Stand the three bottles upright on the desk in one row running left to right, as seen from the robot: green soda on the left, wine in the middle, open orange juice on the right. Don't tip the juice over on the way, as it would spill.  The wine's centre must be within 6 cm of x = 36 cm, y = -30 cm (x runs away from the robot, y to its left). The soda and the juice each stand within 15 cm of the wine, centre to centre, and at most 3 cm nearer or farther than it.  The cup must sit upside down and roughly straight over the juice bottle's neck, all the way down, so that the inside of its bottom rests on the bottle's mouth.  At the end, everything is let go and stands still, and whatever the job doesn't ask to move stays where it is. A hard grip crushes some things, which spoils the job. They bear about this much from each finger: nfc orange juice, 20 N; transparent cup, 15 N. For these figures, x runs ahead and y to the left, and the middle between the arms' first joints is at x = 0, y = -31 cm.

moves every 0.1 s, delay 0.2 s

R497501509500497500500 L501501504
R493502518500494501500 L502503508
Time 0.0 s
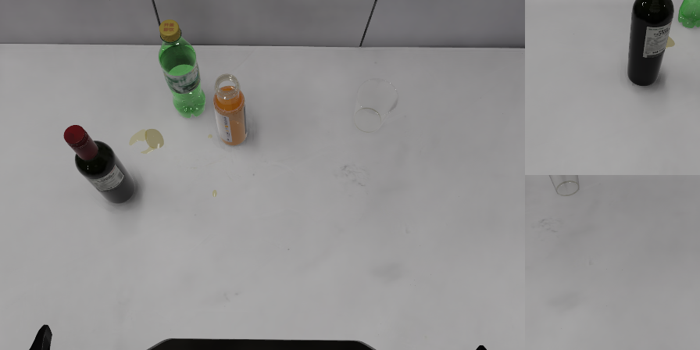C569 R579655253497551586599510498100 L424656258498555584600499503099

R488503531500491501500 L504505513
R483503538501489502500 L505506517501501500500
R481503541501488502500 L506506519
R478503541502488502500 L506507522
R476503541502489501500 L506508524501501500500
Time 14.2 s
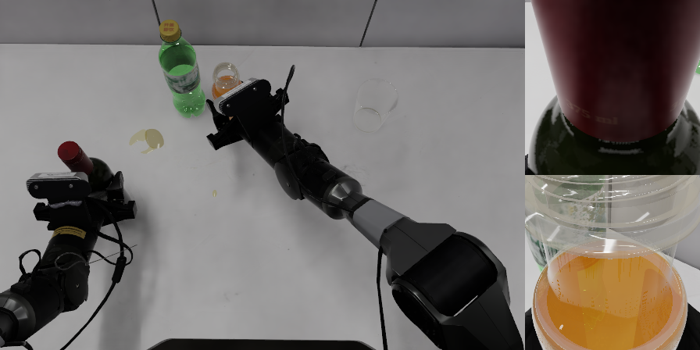C569 R485682355445538575581499559054 L435683320498551586600500503061

L500495502
hold
hold
hold
R505501497 L505501500499502500500
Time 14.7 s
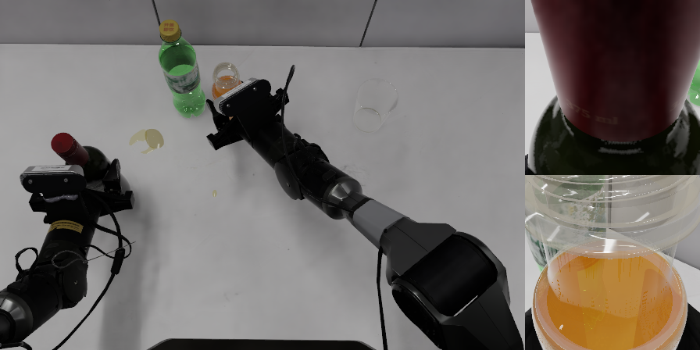C569 R485682355445538575581499559054 L435679322497545589600500503061

R509502493 L509501500499505500500
R518503486500499499500 L520501500498510500500
R526504482 L529500501498514500500
R532505478499498499500 L539500501498517500500
R536504478 L545499501498520500500
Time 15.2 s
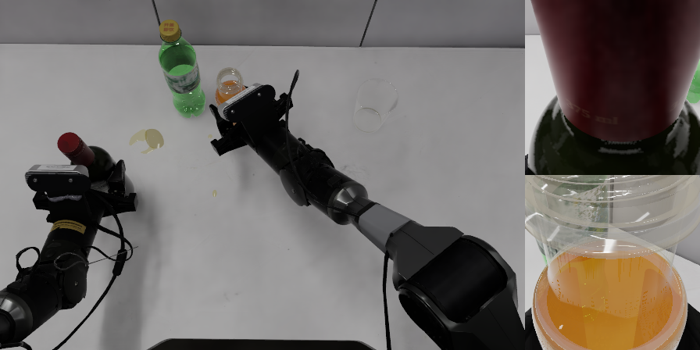C569 R487682352445538574580499560054 L437679322501546589600500499061

R528503483500498500500 L538500500498516499500
R527502483 L539501499498516499500
R528502481500497500500 L542502499497517500500
R526503482 L538503499497516500500
R527504481499497500500 L541503499497517500500
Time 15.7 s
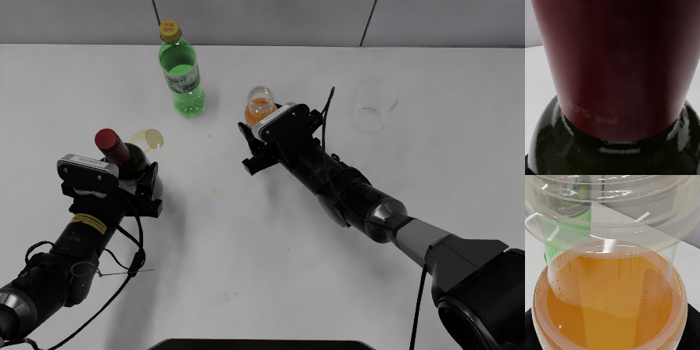C569 R500681343443538573579499562054 L453677323523546586597500474061

R529504480499497500500 L543503499498517500500
R526504481499497500500 L539504498498515499500
R527505480499497500500 L541503498498516499500
R529505478499497501500 L543502498498517499500
R526506480499497501500 L540501498498515499500
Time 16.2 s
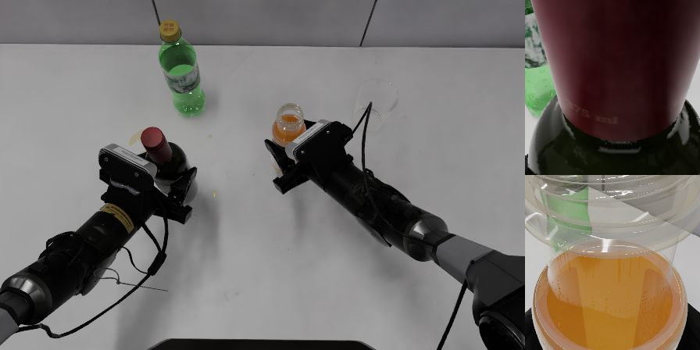C569 R510680336440538571576499565054 L469677323542547578588501452061

R527508479499497500500 L542501497498516499500
R528509478499497500500 L544502497498517499500
R526509479499497500500 L540503497498515499500
R526513479498497500500 L542506496498516499500
R525515479498497499500 L541508496498515500500
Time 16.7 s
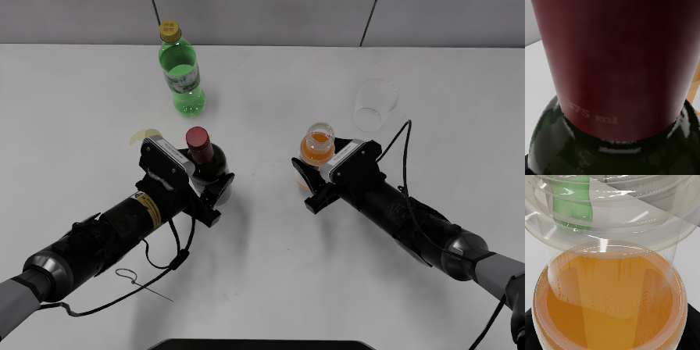C569 R520680329437537569574499568054 L484677322557547567575501434061

R521514482498498499500 L534508497498512500500
R516517485497498499500 L529511497498510500500
R513518488 L523513498498508500500
R510518489 L520514499497507500500
R508520491 L514515499497504500500
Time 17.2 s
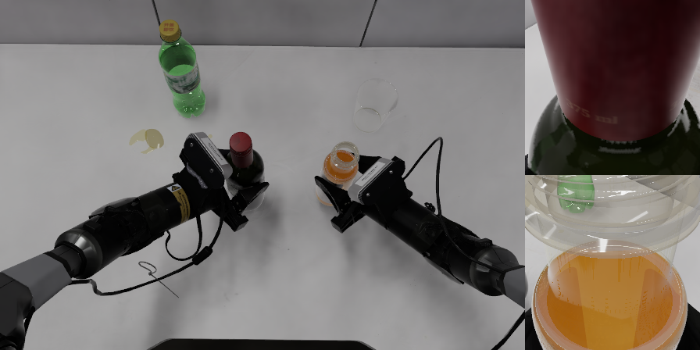C569 R529683322435537566571498570054 L499680321570548552559501419061

R505521493 L510513499
R504521494497500499500 L507512499
R504520495497500499500 L505510500499500500500
R504520495497501499500 L504510501
R504520496497501499500 L503510501
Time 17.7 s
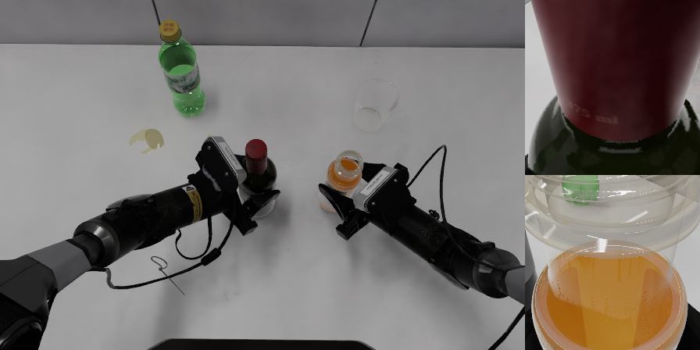C569 R531685320434536565570498572054 L503685320573550546553500415061

R504521496497501499500 L502510501
R504518496496501500500 L502507501
R504516496496501500500 L501504501
R505514496496501500500 L501504500
R504513496496501499500 L501504500
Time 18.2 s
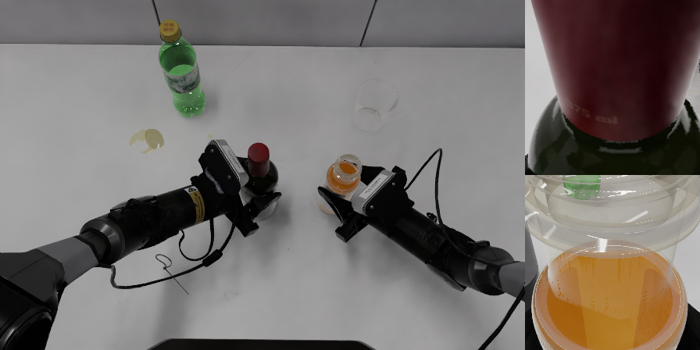C569 R531688320433536565569498572054 L504687320574550546552501415061

R504513495496501499500 L501504500
R503513495496501499500 L500504500
R503511496497501499500 L500504500
R502507497 L500504499
R502503499 L500504499
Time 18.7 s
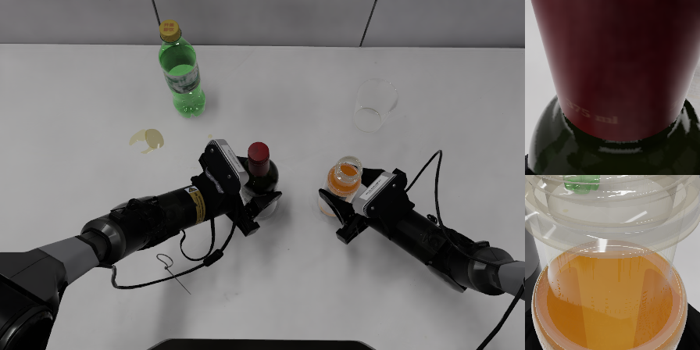C569 R531690319434537565570499572054 L504687320573550546553500415061

R501502500 L500504499
L500504498
L499503499
L499503499
L499503499
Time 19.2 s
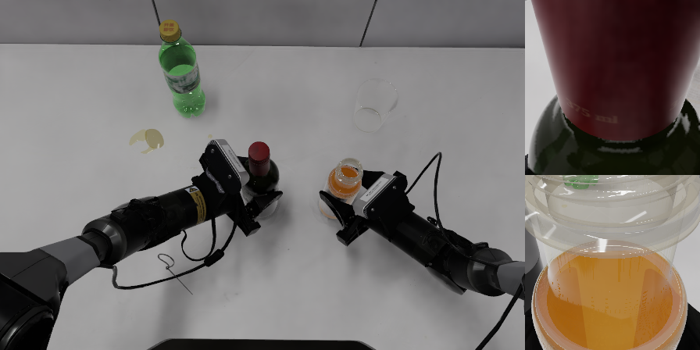C569 R532691319434538565570500571054 L504687320573549547554500416061

L499503499
L499503499
L499503499
L499503499
L499502499
L499502499
L499502499
L500502499
L500502499
L499502499
L499502499
L500502499
R501501500500500500540 L500502499500500500539
R501501500500500500540 L500502500500500500539
R500501499499500500533 L498503500500499501526
R500502499499500500514 L496506501500499503507
L496506501500499503500
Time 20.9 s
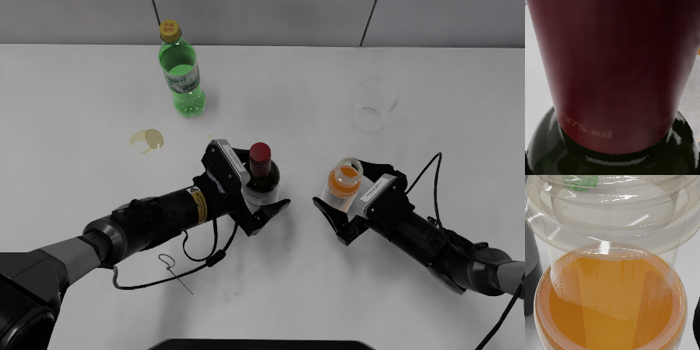C569 R531690319434537565570499571090 L505686320575547546553499415095

L496506500
L497505500
L498504499
R507498494 L492499496
R513494489499501499500 L486495493
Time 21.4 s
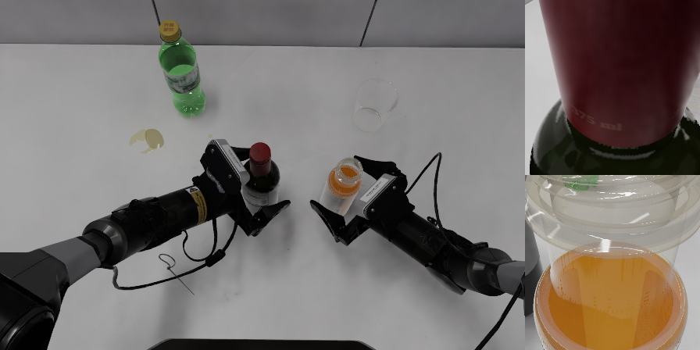C569 R531690319434537565570499571099 L505687320574548547554499416098

R523491482499504497500 L474493489500498500500
R529488478499506494500 L464492487500496499500
R527491481498506494500 L467493488500495498500
R530495485497509491500 L466495491501493498500
R534498489497512489500 L463496494502491498500
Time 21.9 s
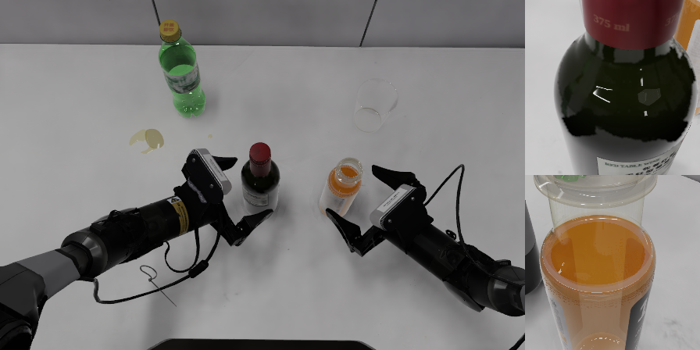C569 R539688314439540568574498567099 L496687316571551548557499418098

R528499492497510490500 L471495497502492498500
R531499501496513489500 L472494508503489498500
R533498508496515488500 L472492517504487498500
R533496518495516487500 L472490529505484497500
R530493526495516488500 L474488537506482497500
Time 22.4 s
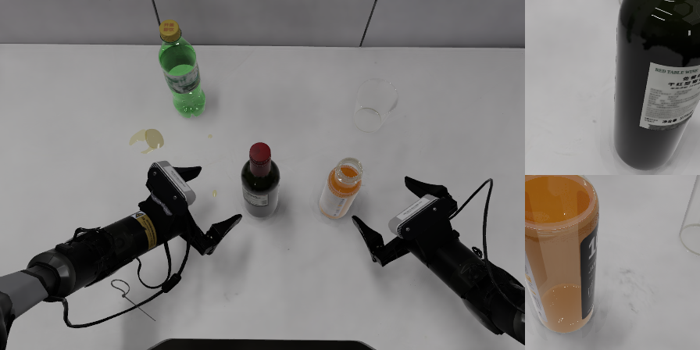C569 R551687310455551574582491556099 L483688314565551556566499425098

R521491526496512491500 L480488535505485497500
R514491531495510493500 L483488539505485497500
R509491536493509494500 L483489541504485497500
R506493537493508495500 L483490540504486498500
R501496538492505498500 L482489539504485498500
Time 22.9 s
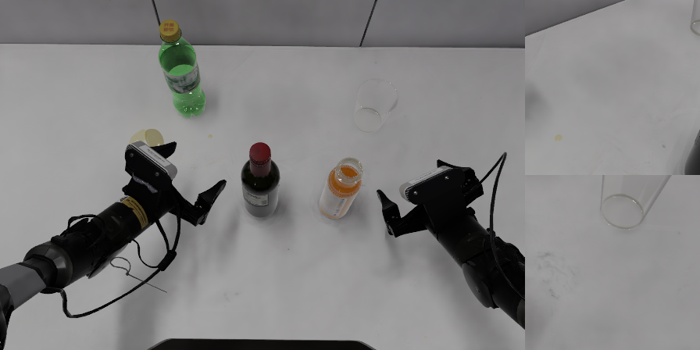C569 R561686320478561576590483540099 L475684327553546572580500441098

R496498539491503501500 L480488539504485497500
R493498539492501502500 L480488537505485497500
R491498536493499504500 L481489534504487498500
R490499531494497505500 L482491529504489498500
R489499526495496506500 L484493525503490498500
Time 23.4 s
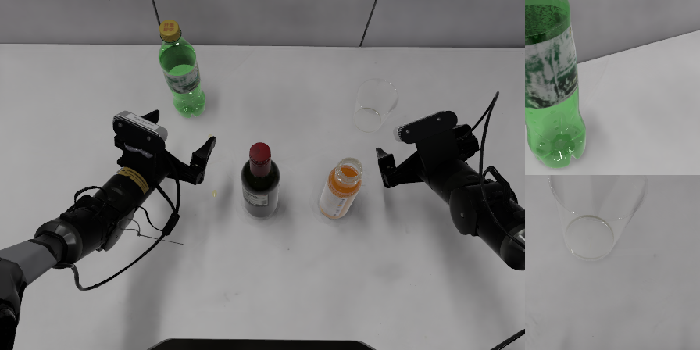C569 R561685337485569570593485535099 L469681341539540583590500457098

R490499522497497506500 L486494521503492498500
R492498518498497504500 L488494518503493499500
R494498512499497502500 L491495513502495499500
R495497510499497502500 L493495511502496500495
R495497509499498502500 L493495510502497499495
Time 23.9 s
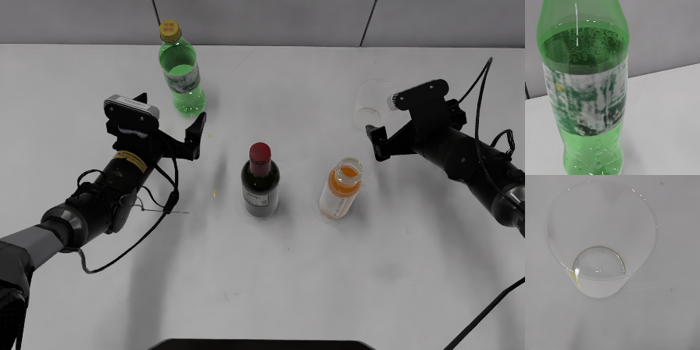C569 R558686346478572566592494538099 L464679349530537588595500468098

R495497510499498503500 L493495511502497499500
R495497509499498503500 L493495511502497499500
R495497509499497503500 L493495511502496499500
R495497509500497503500 L493495510502496500500
R496496507 L494496508502497500500
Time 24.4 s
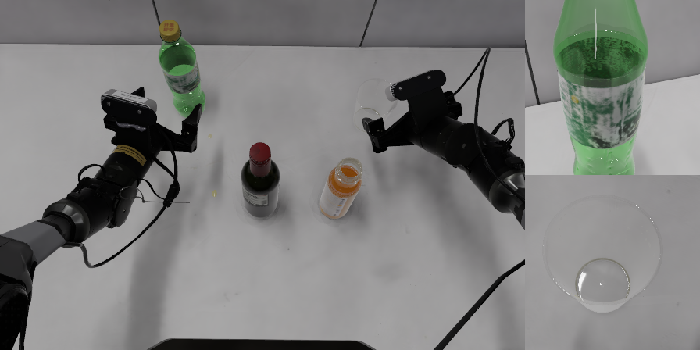C569 R557687350475573564592498539099 L463678352527536589596499471094

R497496504 L495497506
R497496502 L496497505
R498496501 L497497505
R498496501 L497496505
R498496501 L497496505
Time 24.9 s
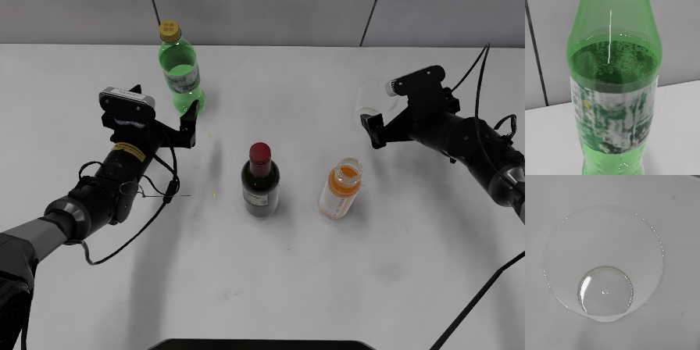C569 R556687351472572564592499540099 L462678353525536590596500474094

R498496501 L498496504
R499497501 L498497502
R499498501 L499498501
hold
hold
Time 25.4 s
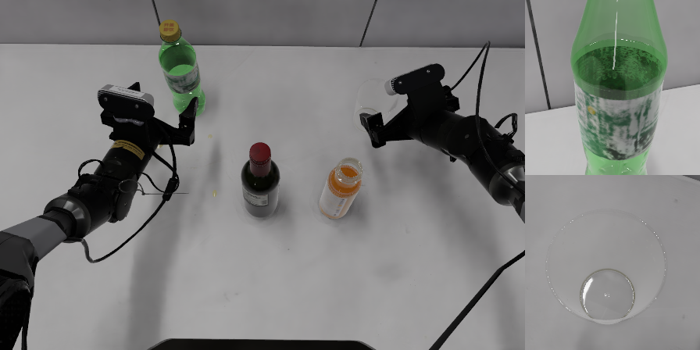C569 R556686352472572563591500541099 L461678354524535590597500474094

hold
hold
hold
R498504503 L502502506
R497509505 L504504513
R494518512500500500495 L507509524500501500495
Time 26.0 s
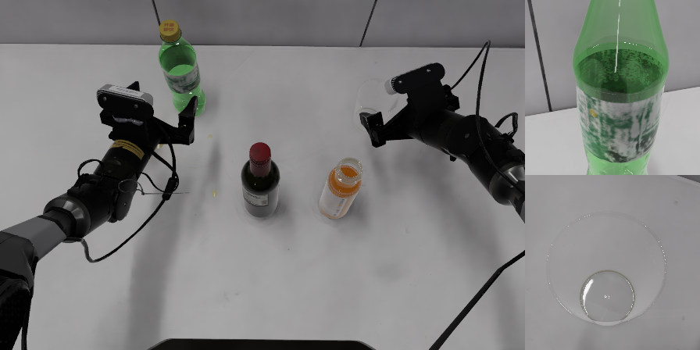C569 R556686352471572564591500541099 L461678354524534591597500474094

R492525518500501499495 L510512532500501500495
R490525521501501499495 L510514534499500500495
R490523520501501499495 L510516533498500500495
R492517517501500500495 L507513525498500500495
R494512514502500500495 L505511519498500500495
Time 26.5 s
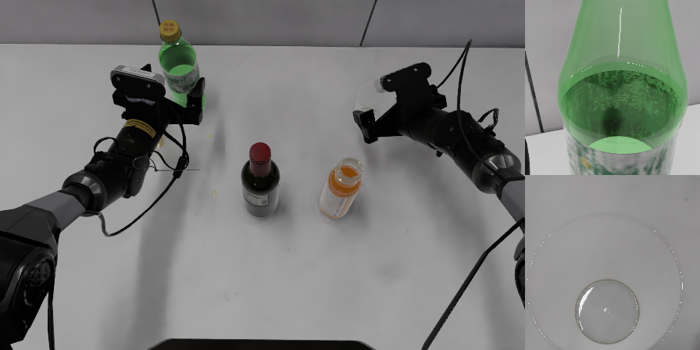C569 R553694357472573562591500541093 L464681366525532591597500474088

R496506509502500499495 L503507510498500500495
R498502505502501499495 L502505504498500500495
R499500503501501499495 L501503500498500500495
R499499502501501499495 L500503499498500500495
R499500502501501499495 L500503499498500500495
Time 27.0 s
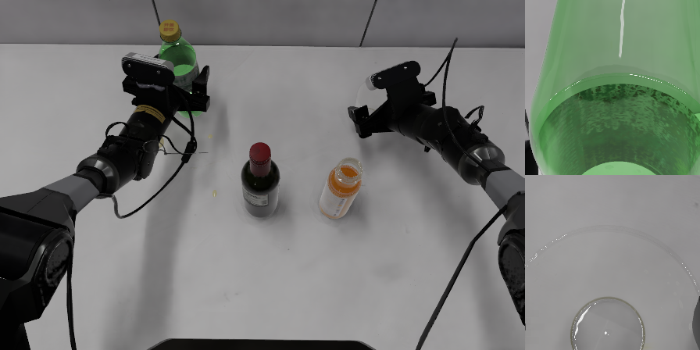C569 R552699361471572563591500541084 L466684372525533591597500474079

R499500501501500499495 L501502499498500500495
R499500501501500500495 L501502499499500500495
R500500500500500500495 L500501500499500500495
R500500500500500500495 L500500500500500500495
R500501500500500500495 L500500500500500500495
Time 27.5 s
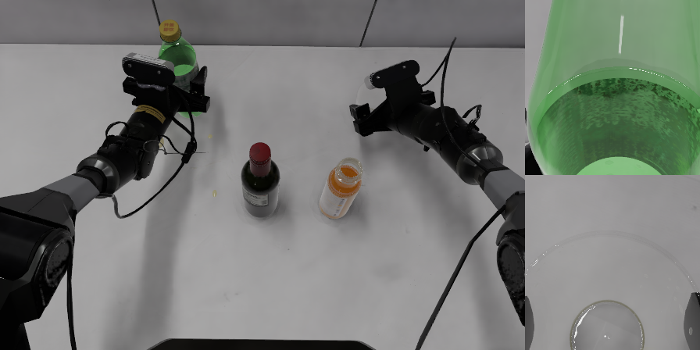C569 R551698361472572563591500541076 L466684372525534591597500474072

L500499500500500500495
L500500500500500500495
L500500500500500500495
L500500500500500500495
L500500500500500500495
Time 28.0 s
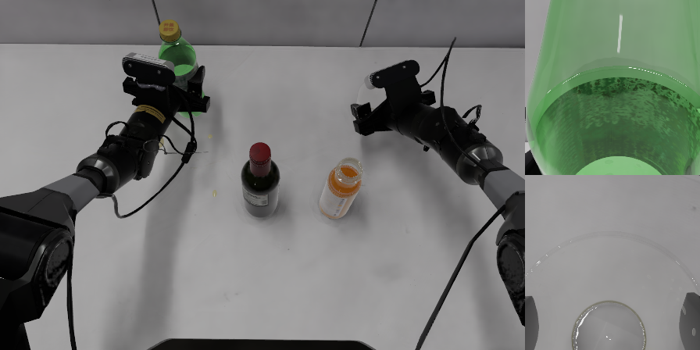C569 R551698361472572563591499541071 L466684372525534591597500474063

L500500500500500500495
L500500500500500500495
L500500500500500500495
R500491500500500500495 L500490499500500500507
R500481499500500500495 L500481499
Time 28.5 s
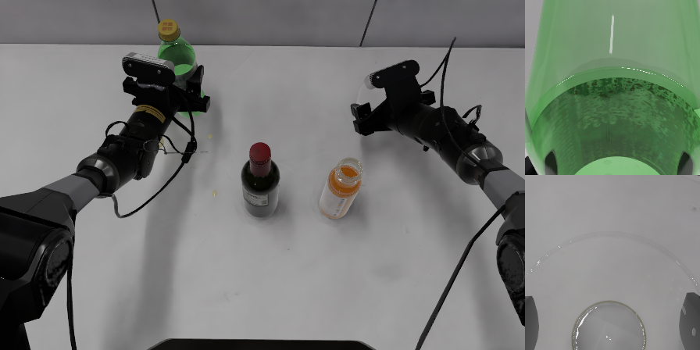C569 R551698361472572564591499541071 L466684372525534591597500474059

R500473499500500500495 L499472499
R499465499500500501507 L499464500
R498471500 L500465502504500499500
R499481499 L501465505507500498500
R499489499 L501465507509500498500
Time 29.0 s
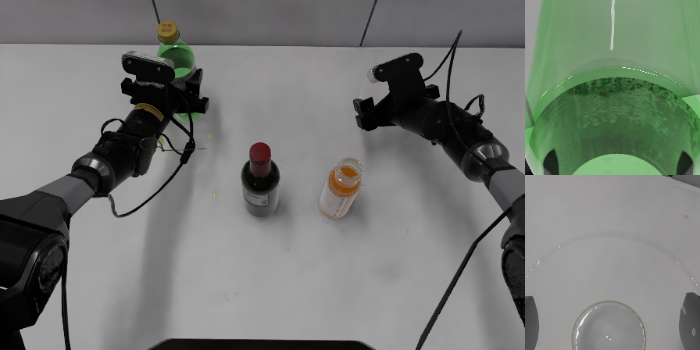C569 R552693361473572563591499541071 L466685370524542588596500474058

R499492498 L502465507509500498500
R499492499 L502465507509500498500
R499492499 L502465507509500498500
R499493499 L501468507509500498500
R499495500 L501475506508500498500
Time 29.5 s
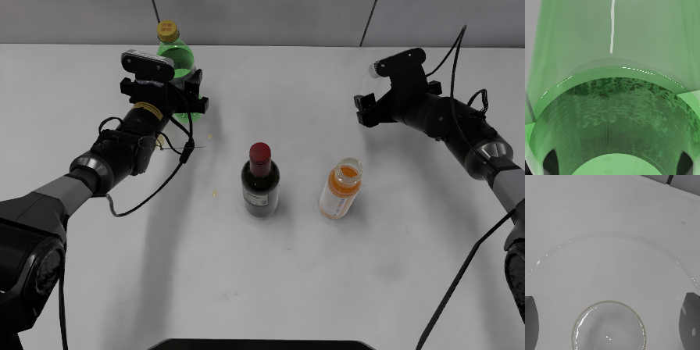C569 R552691361472573563591500540071 L466684369524543587596500474058

R500497500 L501485504505500499500
L501494501
hold
hold
hold
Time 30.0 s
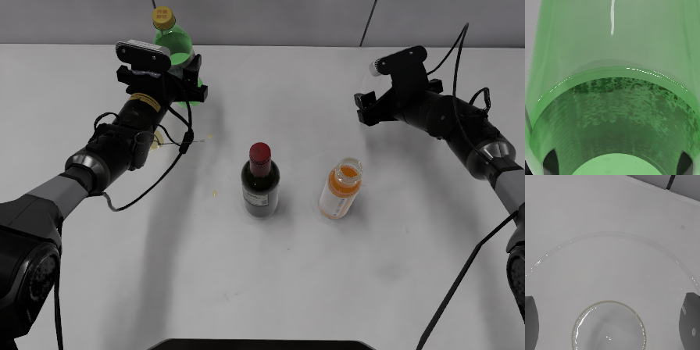C569 R551689361472572563591500541071 L466676372525535590596500474058

R498496497499502502500 L500501497
R496492494498504505500 L501501494500501500500
R491485488497508510500 L501501490499502500500
R488481482495511514500 L501501486499503500500
R485480477493514517500 L503502481499504500500
R485479475492515519500 L504502478499504501500
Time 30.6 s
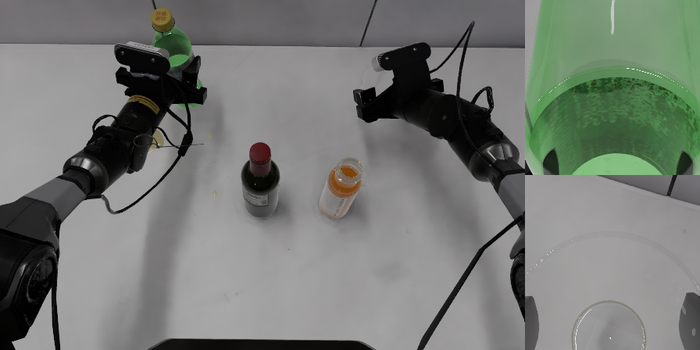C569 R550684360471571564593506535071 L466675370525535590596500473058

R485479475492515519500 L504503474499505501500
R486479475492514519500 L504502472499506500500
R486479475492514520500 L505503467499507500500
R487480475492514520500 L506503465499508500500
R487480475491514520500 L505503463499508500500
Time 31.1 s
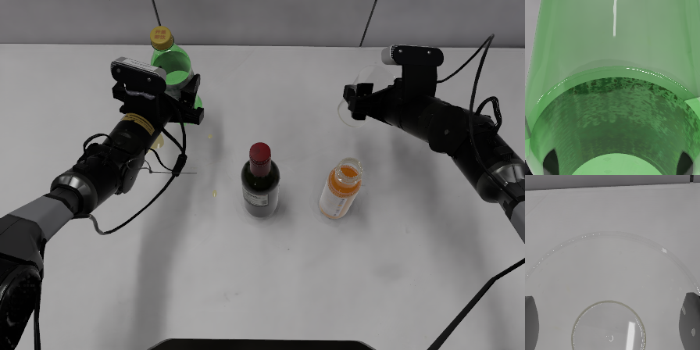C569 R543673351466568566593532514071 L467675361531536588594501467058

R487480475491514521500 L505504462499509500500
R487480475491514521500 L505504461499509499500
R488481475491514521500 L505505461499509499500
R488481475491513521500 L505507461498509499500
R489482475491513521500 L505508461498509500500
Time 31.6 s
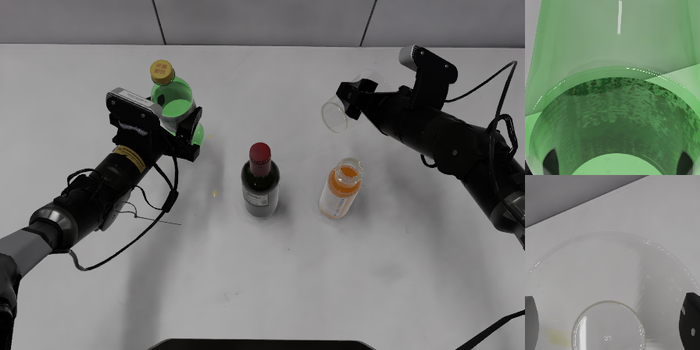C569 R538661342461563567582557493071 L469673346541535584590501456058

R490482475491513521500 L504510463498508500500
R490482475491513521500 L504512465498508500500
R491482475491512521500 L503514469497507500500
R491482475491512521500 L502516472497506500500
R492483476491511521500 L502517476497505501500
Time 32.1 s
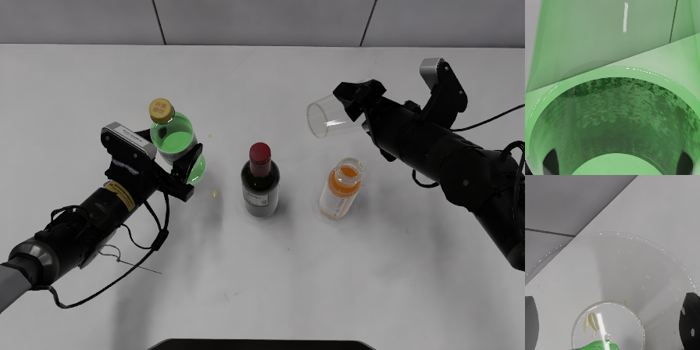C569 R533650333456558569558577473071 L471674331551535579584501446058

R493483476491511521500 L501518480497504501500
R494484476491510521500 L501519485497503501500
R494483476491510522500 L500520488498502501500
R495484478492510521500 L500520491
R496485480492510520500 L500521493497501501500
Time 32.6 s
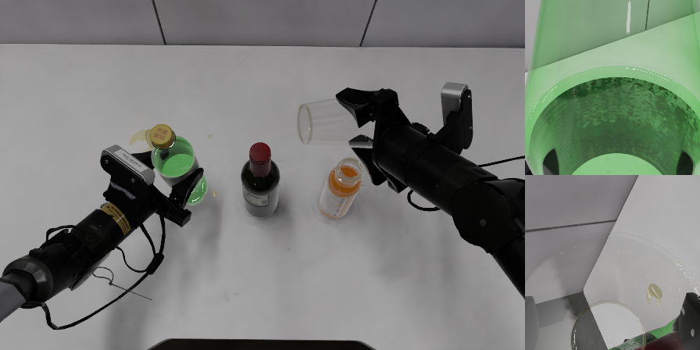C569 R530640323451551570528586457071 L472677323556535575580500441058

R497490486494508515500 L499520496496500501500
R499493490495506512500 L498519496496499501500
R499495492497505510500 L497518497496499501500
R500496493497504509500 L497517496496499501500
R499496494497504508500 L498517496496499500500
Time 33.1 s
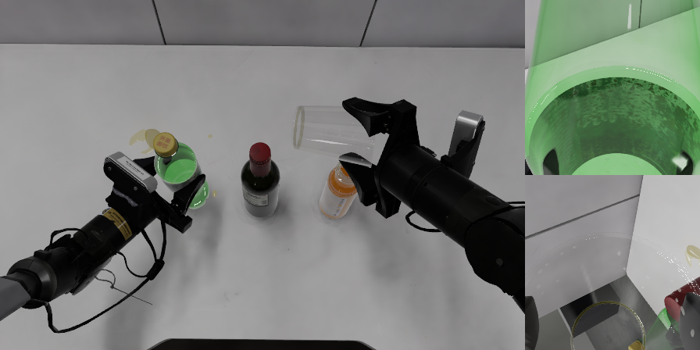C569 R528634316447546572504585448071 L472679322557534575579501439058

R500497495498504507500 L498517496496499500500
R499498495498504507500 L498518496496499501500
R500498495498503506500 L498519496495499501500
R500498496498503506500 L497519496495499501500
R501500498499502504500 L497518496495499501500
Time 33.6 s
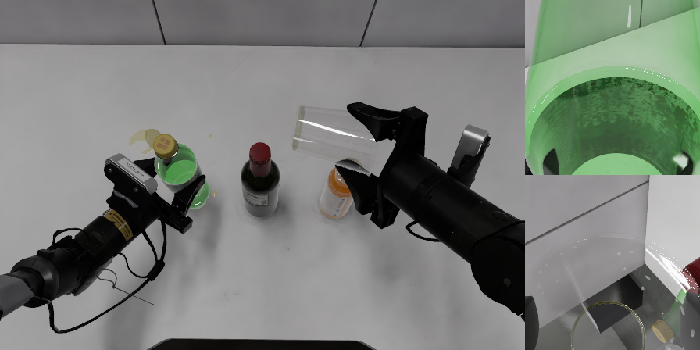C569 R527630312446542573491583445071 L472680322557534575579501439058

R500503500 L498516496496499501500
R501504502 L498515496496499501500
R500504502 L498514496496499501500
R500504502 L498514496496499501500
R500504502 L498512496496500501500
